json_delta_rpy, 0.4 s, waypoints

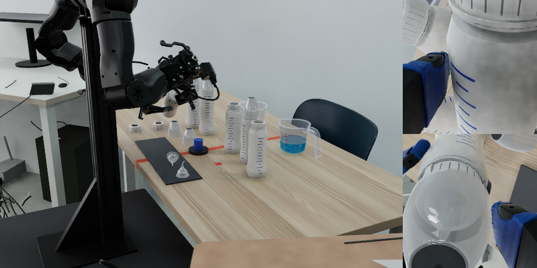R 234 37 181, 24 80 -56, 14 -60 -79, 42. L 236 101 137, 89 -34 -30, -43 -45 -78, 47. Camera -270 -1127 508, 42 84 -34, 90 -45 0

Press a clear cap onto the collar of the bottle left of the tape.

{"right": {"position": {"x": -1.0, "y": 9.4, "z": -6.6}, "rotation": {"roll": 0.0, "pitch": -0.7, "yaw": 0.0}, "grip": 0.27}, "left": {"position": {"x": -0.1, "y": 0.1, "z": 0.0}, "rotation": {"roll": -0.2, "pitch": -0.7, "yaw": 0.0}, "grip": 0.31}}
